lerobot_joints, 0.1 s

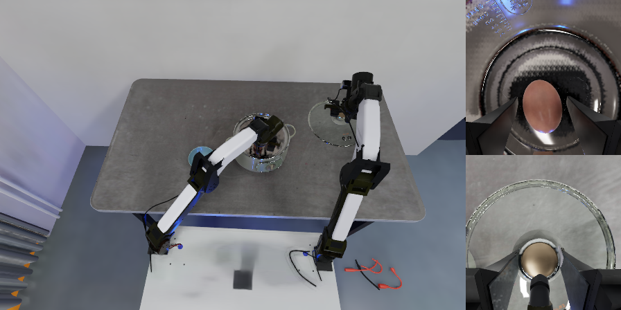R joints -8 119 132 -75 -1 0, 485 -372 223, 41 -7 -91, -14 -99 1, 45. L joints -45 147 145 -68 -18 -32, 434 -58 71, 40 0 -91, -16 -98 -7, 60. Camera -164 21 987, 51 3 -86, 5 -100 -1
{"right_j1.pos": -7.6, "right_j2.pos": 119.5, "right_j3.pos": 132.0, "right_j4.pos": -75.2, "right_j5.pos": -0.7, "right_j6.pos": 0.1, "right_grip.pos": 51, "left_j1.pos": -45.1, "left_j2.pos": 146.9, "left_j3.pos": 144.6, "left_j4.pos": -68.4, "left_j5.pos": -17.9, "left_j6.pos": -32.3, "left_grip.pos": 68}

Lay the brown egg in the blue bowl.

{"right_j1.pos": -7.6, "right_j2.pos": 119.5, "right_j3.pos": 131.9, "right_j4.pos": -75.1, "right_j5.pos": -0.8, "right_j6.pos": 0.2, "right_grip.pos": 0, "left_j1.pos": -44.9, "left_j2.pos": 146.8, "left_j3.pos": 143.9, "left_j4.pos": -68.0, "left_j5.pos": -17.5, "left_j6.pos": -31.7, "left_grip.pos": 54}
